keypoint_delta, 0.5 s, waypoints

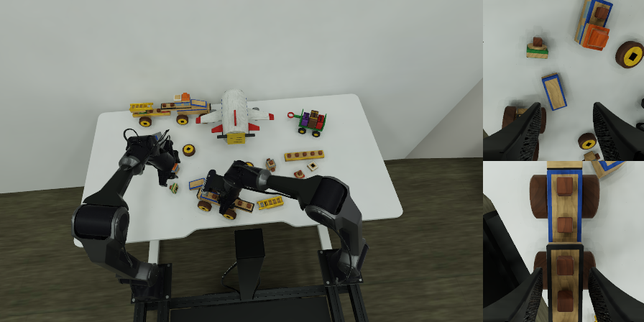R -57 916 373, -17 98 6, 32 -1 95, 42. L -237 866 466, 18 96 20, 7 -21 97, 48. Camera 1007, -1 87 50, 100 1 0

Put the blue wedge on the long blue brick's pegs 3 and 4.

R506476498500500494502500502 L506569513552494478573472466
